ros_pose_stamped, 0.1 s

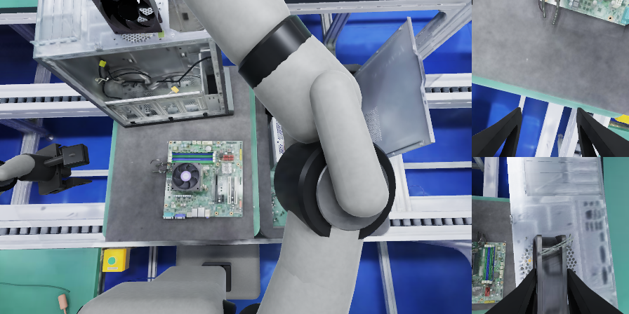R 564 71 467, 13 51 -85, 98 3 17, 26. L 323 265 169, 9 -33 -94, -97 -26 0, 49. Base. Camera 215 -121 770, 23 1 -97, -1 -100 -1
right_pose: {position: {x: 0.5636, y: 0.0707, z: 0.4672}, orientation: {x: -0.654, y: -0.704, z: -0.244, w: 0.131}}
right_gripper: {position: 0.0264}
left_pose: {position: {x: 0.3228, y: 0.2654, z: 0.1694}, orientation: {x: 0.781, y: -0.600, z: 0.136, w: 0.106}}
left_gripper: {position: 0.0488}
base: {forward: 0.0000, left: 0.0000, turn_left: 0.000}

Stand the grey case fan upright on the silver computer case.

right_pose: {position: {x: 0.5641, y: 0.0696, z: 0.4634}, orientation: {x: -0.655, y: -0.703, z: -0.241, w: 0.132}}
right_gripper: {position: 0.0156}
left_pose: {position: {x: 0.3229, y: 0.2656, z: 0.1692}, orientation: {x: 0.781, y: -0.600, z: 0.136, w: 0.106}}
left_gripper: {position: 0.0499}
base: {forward: -0.0002, left: -0.0002, turn_left: 0.000}
